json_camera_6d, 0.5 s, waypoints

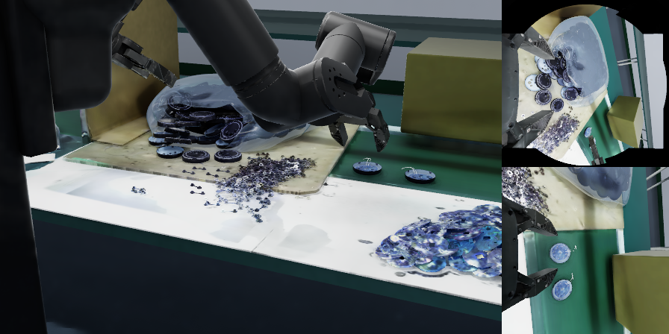R 249 -49 1338, 29 55 78, 88 17 -45, 75. L -189 -191 1380, 63 40 67, 61 29 -74, 108. Camera 485, 0 -94 -35
{"right": {"position": [0.249, -0.049, 1.338], "rotation": [0.382, -0.817, 0.432, 0.878, 0.174, -0.446], "gripper": 0.075}, "left": {"position": [-0.189, -0.191, 1.380], "rotation": [0.486, -0.872, 0.065, 0.611, 0.285, -0.738], "gripper": 0.108}}

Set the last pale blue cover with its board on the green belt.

{"right": {"position": [0.250, -0.048, 1.337], "rotation": [0.377, -0.819, 0.433, 0.878, 0.167, -0.448], "gripper": 0.077}, "left": {"position": [-0.189, -0.191, 1.380], "rotation": [0.486, -0.872, 0.065, 0.611, 0.285, -0.738], "gripper": 0.108}}
